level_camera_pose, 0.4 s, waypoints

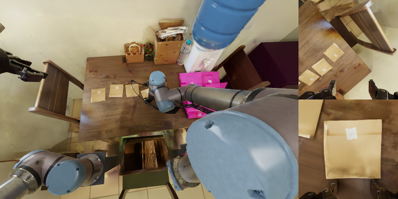R 54 759 317, 0 100 0, 93 0 37, 62. L -397 343 264, -3 89 46, -82 -29 50, 62. Camera 769, 3 91 41, 100 -3 0
R513690329500600500593500537062 L401586316497589546418471550062

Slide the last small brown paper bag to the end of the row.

R511690334500600500595500531062 L401586316497589545418472550062
